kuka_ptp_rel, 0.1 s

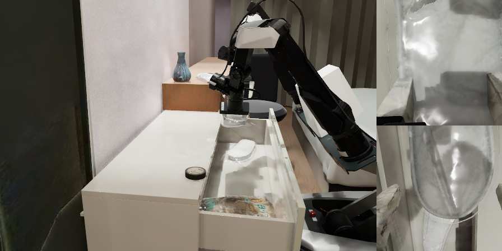R joints 49 86 -67 29 -8 -46, 272 -96 426, 5 42 -90, 99 -11 0, 101. L joints -38 96 -56 1 -14 58, 285 53 363, 0 -64 -77, -100 1 -1, 61. Camera 321 1316 699, 11 -95 -28, -99 -11 -1

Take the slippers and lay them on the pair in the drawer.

R: PTP_REL {A1 -0.16, A2 0.58, A3 -0.36, A4 0.00, A5 0.58, A6 -1.33}
L: PTP_REL {A1 0.08, A2 0.16, A3 -0.48, A4 0.78, A5 -0.44, A6 0.63}
L: GRIP(21.0)
